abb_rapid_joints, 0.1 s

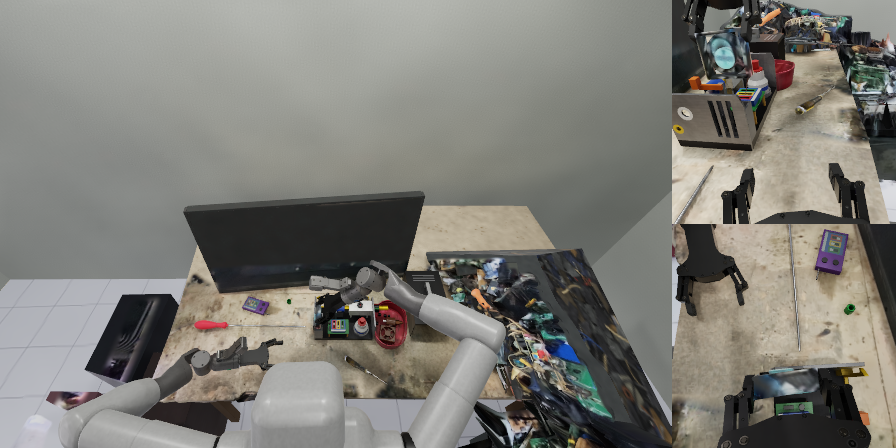R joints 109 39 -111 -95 71 28 45, 421 3 190, 0 65 -76, 100 1 0, 60. L joints -81 78 125 -103 -67 -35 -43, 320 136 83, 17 -97 -15, -99 -17 1, 71. Camera -82 -40 1149, 70 -2 -72, -2 -100 1
T_ROB_R: MoveAbsJ [109.1,39.3,-111.2,-94.7,70.6,27.8,44.6], vmax, fine, tool0;
T_ROB_R: g_MoveTo 59.8;
T_ROB_L: MoveAbsJ [-80.6,77.8,125.5,-103.3,-67.3,-35.4,-43.3], vmax, fine, tool0;
T_ROB_L: g_MoveTo 71.4;

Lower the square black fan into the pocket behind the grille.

T_ROB_R: MoveAbsJ [108.5,39.8,-111.5,-93.8,70.4,27.1,44.5], vmax, fine, tool0;
T_ROB_R: g_MoveTo 18.3;
T_ROB_L: g_MoveTo 72.3;
